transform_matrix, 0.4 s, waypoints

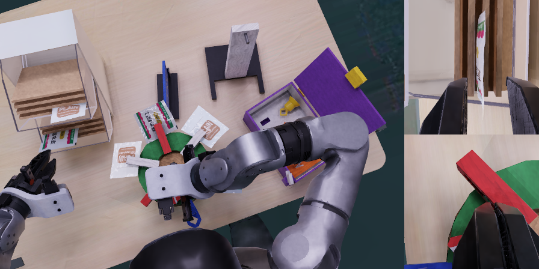R 178 13 143, 11 63 -77, 98 -18 0, 0. L 304 187 119, 65 -52 -56, -61 9 -79, 20. Camera 93 -26 968, 19 -7 -98, -34 -94 0
right matrix: 0.135 0.984 0.113 0.178 0.758 -0.176 0.629 0.013 0.639 0.001 -0.769 0.143; gripper: 0.000
left matrix: -0.457 -0.607 0.650 0.304 -0.851 0.086 -0.518 0.187 0.259 -0.790 -0.556 0.119; gripper: 0.020

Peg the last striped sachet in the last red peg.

right matrix: 0.168 0.978 0.128 0.188 0.755 -0.211 0.621 0.008 0.634 -0.008 -0.773 0.147
left matrix: -0.390 -0.654 0.649 0.313 -0.888 0.079 -0.454 0.191 0.246 -0.753 -0.611 0.122
